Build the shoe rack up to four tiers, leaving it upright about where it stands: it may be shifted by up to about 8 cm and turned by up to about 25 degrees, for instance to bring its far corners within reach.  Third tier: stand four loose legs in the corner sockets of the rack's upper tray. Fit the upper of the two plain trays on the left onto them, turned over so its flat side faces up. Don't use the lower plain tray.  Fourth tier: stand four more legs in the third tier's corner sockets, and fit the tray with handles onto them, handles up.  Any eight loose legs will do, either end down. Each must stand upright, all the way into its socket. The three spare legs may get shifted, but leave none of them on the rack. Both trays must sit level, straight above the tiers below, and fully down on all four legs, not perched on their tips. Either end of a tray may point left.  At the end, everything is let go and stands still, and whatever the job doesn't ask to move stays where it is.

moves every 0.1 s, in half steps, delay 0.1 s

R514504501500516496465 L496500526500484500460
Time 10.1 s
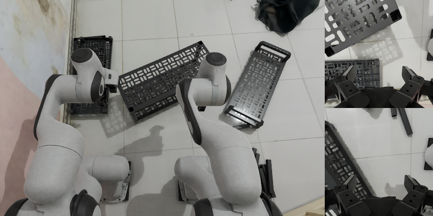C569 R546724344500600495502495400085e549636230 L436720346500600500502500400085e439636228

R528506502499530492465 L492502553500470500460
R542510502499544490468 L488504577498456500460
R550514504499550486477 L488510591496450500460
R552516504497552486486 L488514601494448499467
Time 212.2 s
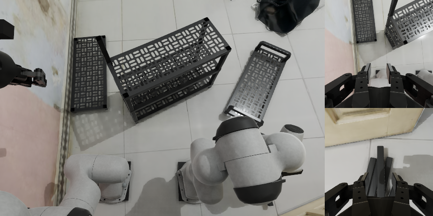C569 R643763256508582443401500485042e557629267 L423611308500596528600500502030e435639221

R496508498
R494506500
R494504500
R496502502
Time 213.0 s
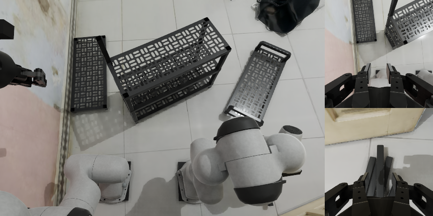C569 R642764256509582444401499484042e558629267 L423611308500596528600500502030e435639221

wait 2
R502522482
R505546463
R506562455
R506574449
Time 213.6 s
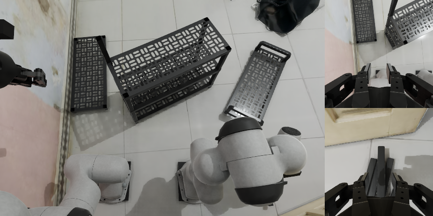C569 R643768253510582443401501483042e561629266 L423611308500596528600500502030e435639221

R506572453
R511564461
R514548471
R518540476500500500500
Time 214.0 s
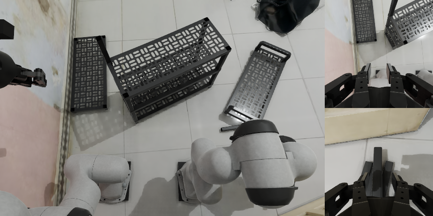C569 R642777246509582443401499484042e569631265 L423611308500596528600500502030e435639221

R520534480
R519530482
R517528485
R515524485
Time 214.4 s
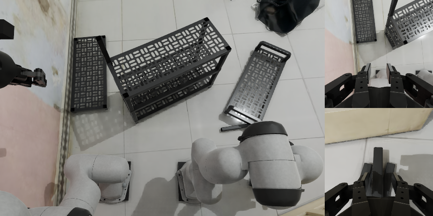C569 R642780244510581443401500483042e574632265 L423611308500596528600500502030e435639221

R515524487
R515522485
R515524485
R513518489
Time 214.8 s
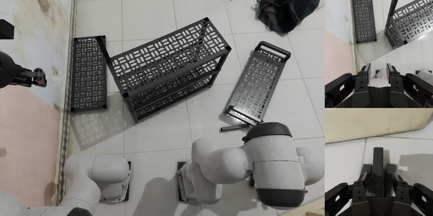C569 R643783242510581443401500483042e577633265 L423611308500596528600500502030e435639221

R513514493
R512510495
R512508497
R512506497
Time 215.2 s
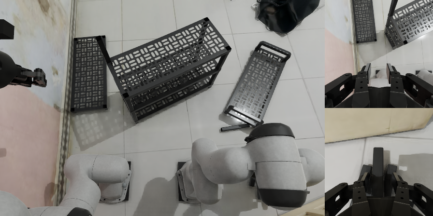C569 R643784242509581443401500483042e579634264 L423611308500596528600500502030e435639221

R512506497502500500460
R510506497502500500460
R506506498500500500461
R504504500500500500470
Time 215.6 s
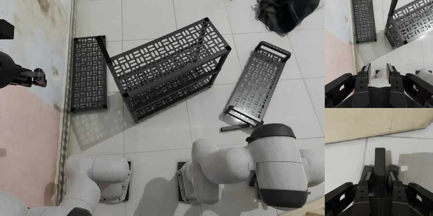C569 R644784241509582443401500484022e580634264 L423611308500596528600500502030e435639221

R500502502500500500478
R498502502500500500479
R498502502500500500479
hold
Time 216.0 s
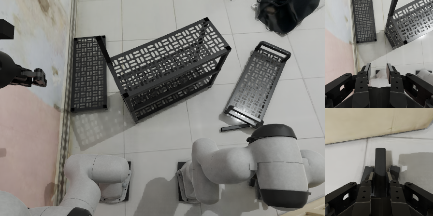C569 R645784241510582443401500484021e580634264 L423611308500596528600500502030e435639221

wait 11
R498480502
R498458502
R497418510502498502490
R495380516502494502490
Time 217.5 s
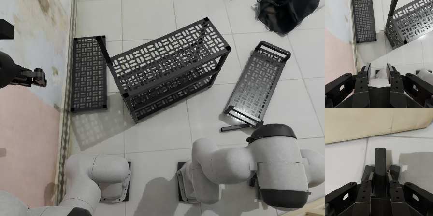C569 R645783242509583444401500484021e577633264 L423611308500596528600500502030e435639221

R490356543506486503490
R478346570512478503490
R468350593516474505490
R458358604519470506490
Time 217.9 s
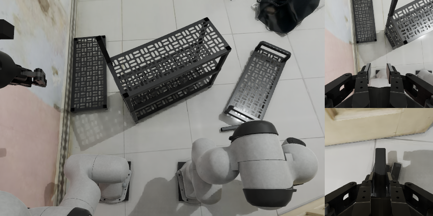C569 R647764254512587451403500476021e559629264 L423611308500596528600500502030e435639221

R455364606519470508490
R455370606521468508490
R450376604521468510490
R447380605523466510490
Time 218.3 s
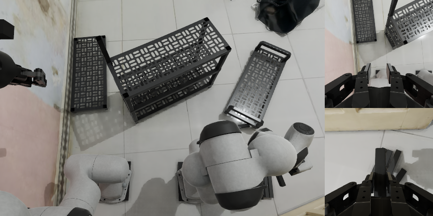C569 R645749269515591460407500464021e542629262 L423611308500596528600500502030e435639221

R441382605523466512490
R437384606525464514490
R435384606525464516490
R433386606528462518490
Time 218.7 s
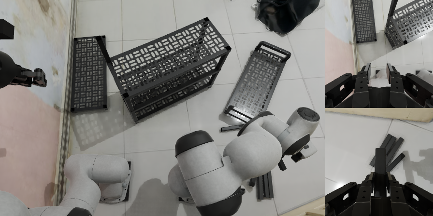C569 R639734286516595472413499450021e529631256 L423611308500596528600500502030e435639221

R428388604528462520490
R426390602528462522490
R418392601528462522490
R414396597526462524490
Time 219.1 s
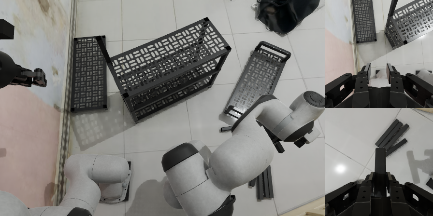C569 R631720303512598484422499437021e524633249 L423611308500596528600500502030e435639221

R408398596526462524490
R403398594526460526490
R399400593524460526490
R395400591524460528490
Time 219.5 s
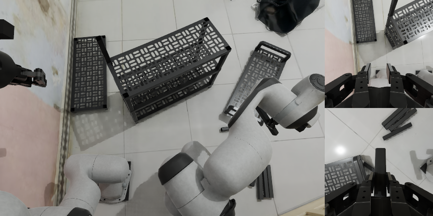C569 R619707318504600495434499425021e525634244 L423611308500596528600500502030e435639221

R400412577520464526490
R407422564518466525490
R414432553516468523490
R435450536513476517490
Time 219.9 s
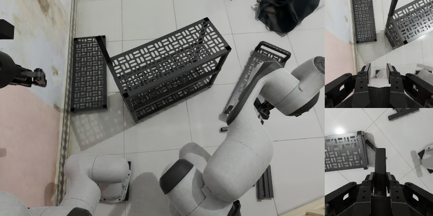C569 R606696330495600502444499417021e527634241 L423611308500596528600500502030e435639221

R435450536511476517490
R429450538512474519490
R419444545512472521490
R435452536511476517490
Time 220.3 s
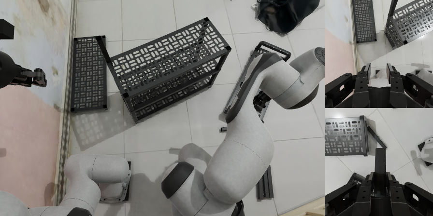C569 R598691336488599505451499413021e529634241 L423611308500596528600500502030e435639221

R431450534509476517490
R424450532510474519490
R415444537512472521490
R430452528509476517490
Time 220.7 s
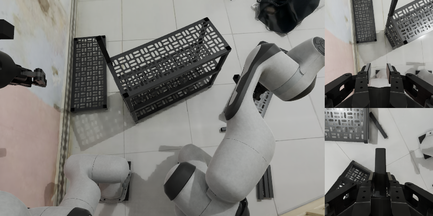C569 R589686342482598507459499409021e531633241 L423611308500596528600500502030e435639221

R426452526510476519490
R420452525510474519490
R410450530510472523490
R427456520509476517490
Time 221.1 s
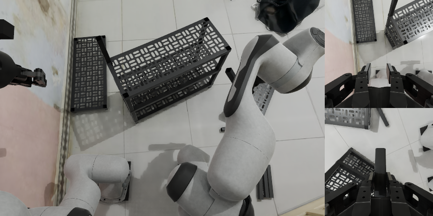C569 R579682347474596507466498406021e533633242 L423611308500596528600500502030e435639221

R423456520509474517490
R417454519510474519490
R405450522510472523490
R425456514508476519490
